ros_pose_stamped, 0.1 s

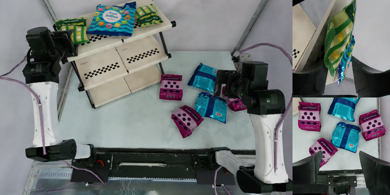R 236 -301 340, 76 -2 -64, -3 -100 0, 83. L 385 319 471, 94 12 -32, 32 4 95, 50. Camera -171 6 950, 51 3 -86, 2 -100 -2
right_pose: {position: {x: 0.2357, y: -0.3010, z: 0.3403}, orientation: {x: 0.907, y: -0.013, z: 0.422, w: 0.006}}
right_gripper: {position: 0.0831}
left_pose: {position: {x: 0.3853, y: 0.3192, z: 0.4713}, orientation: {x: 0.536, y: 0.610, z: 0.438, w: 0.386}}
left_gripper: {position: 0.0497}

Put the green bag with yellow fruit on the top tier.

right_pose: {position: {x: 0.2357, y: -0.3010, z: 0.3402}, orientation: {x: 0.907, y: -0.013, z: 0.422, w: 0.006}}
right_gripper: {position: 0.0839}
left_pose: {position: {x: 0.3867, y: 0.3218, z: 0.4662}, orientation: {x: 0.536, y: 0.616, z: 0.436, w: 0.378}}
left_gripper: {position: 0.0505}
